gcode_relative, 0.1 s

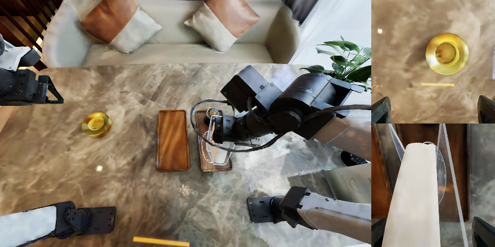R 201 -137 136, 15 16 -98, -9 -98 -17, 74. L 295 355 217, 25 -2 -97, 0 -100 2, 78. Camera 53 5 544, 44 -5 -90, -5 -100 3

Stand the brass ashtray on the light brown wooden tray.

T1 G91 G1 X-1.6 Y-1.5 Z8.9 A0.0 B0.0 C0.0 S75.1
T2 G91 G1 X2.9 Y0.1 Z-14.0 A-0.1 B2.0 C-0.1 S67.4
